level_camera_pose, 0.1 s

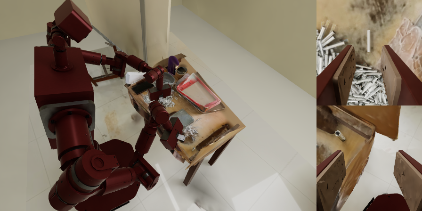R 116 802 377, 46 86 -21, -42 0 -91, 42. L 9 880 732, 1 100 0, -94 1 -35, 21. Camera 934, 0 78 63, 100 0 0
R529701344546586479458500409042 L502720433501600500406501465021

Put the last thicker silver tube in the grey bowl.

L503724432501600500406501465021
